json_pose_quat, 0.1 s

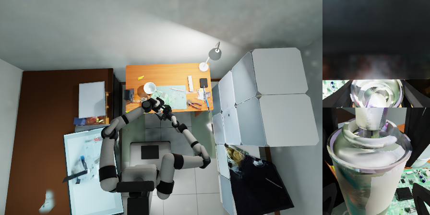R 462 -123 115, 60 77 -24, 79 -61 1, 88. L 462 -119 172, -12 -13 -98, -79 62 2, 51. Camera 212 -131 1465, 19 -1 -98, -4 -100 0
{"right": {"position": [0.462, -0.123, 0.115], "rotation": [0.268, -0.707, -0.349, -0.553], "gripper": 0.088}, "left": {"position": [0.462, -0.119, 0.172], "rotation": [0.083, 0.437, -0.895, 0.031], "gripper": 0.051}}

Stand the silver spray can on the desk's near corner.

{"right": {"position": [0.461, -0.123, 0.113], "rotation": [0.269, -0.708, -0.348, -0.552], "gripper": 0.089}, "left": {"position": [0.464, -0.121, 0.178], "rotation": [0.080, 0.437, -0.895, 0.037], "gripper": 0.008}}
